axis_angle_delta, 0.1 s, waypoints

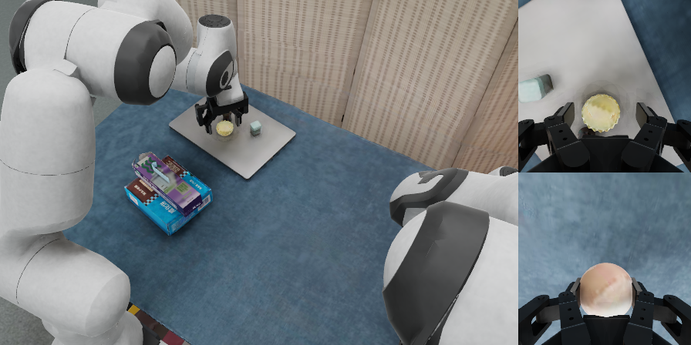R 469 -205 78, -5 18 -98, -98 -19 2, 50. L 585 389 52, 0 1 -100, -83 56 0, 72. Camera -62 -162 943, 51 34 -79, 56 -83 0

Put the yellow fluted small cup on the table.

right position: -7.5 2.2 0.0; rotation: -0.70 -0.66 -0.27 1.8; gripper: 4.0
left position: 0.9 0.3 -1.0; rotation: -0.88 -0.10 0.47 0.5; gripper: 7.2
